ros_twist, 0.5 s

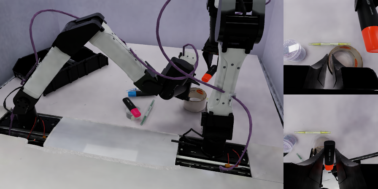R 293 -298 139, 23 -14 -96, -34 -94 6, 25. L 242 -212 60, 89 -36 -29, -38 -92 -1, 9. Camera -554 -204 571, 81 17 -57, 21 -98 0

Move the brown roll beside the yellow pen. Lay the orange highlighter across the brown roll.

right_twist: {linear: {x: -0.023, y: 0.026, z: -0.049}, angular: {x: -0.04, y: 0.02, z: 0.01}}
right_gripper: {position: 0.000}
left_twist: {linear: {x: 0.001, y: 0.001, z: -0.001}, angular: {x: 0.00, y: 0.00, z: 0.00}}
left_gripper: {position: 0.000}
